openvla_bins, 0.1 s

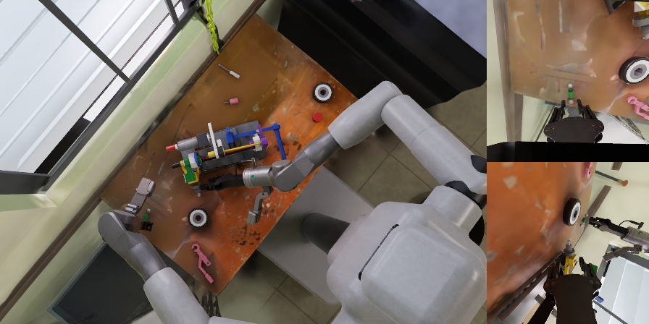R -108 67 1267, -87 12 47, -42 32 -85, 48. L -311 183 1277, -1 7 100, 95 32 -1, 29. Camera 1330, 1 -7 -100

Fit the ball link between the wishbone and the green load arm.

128 128 128 128 128 128 170 128 128 130 128 128 129 104
